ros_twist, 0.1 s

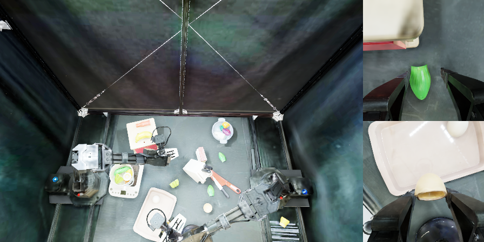R -184 55 78, 26 33 -91, 81 -59 1, 39. L 165 89 24, 42 6 -90, 27 -96 6, 45. Camera -168 14 1135, 44 -2 -90, 1 -100 2

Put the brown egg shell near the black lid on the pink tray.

right_twist: {linear: {x: -0.033, y: 0.113, z: -0.025}, angular: {x: 0.05, y: 0.04, z: 0.82}}
right_gripper: {position: 0.034}
left_twist: {linear: {x: -0.004, y: 0.004, z: -0.015}, angular: {x: 0.00, y: 0.00, z: 0.00}}
left_gripper: {position: 0.044}
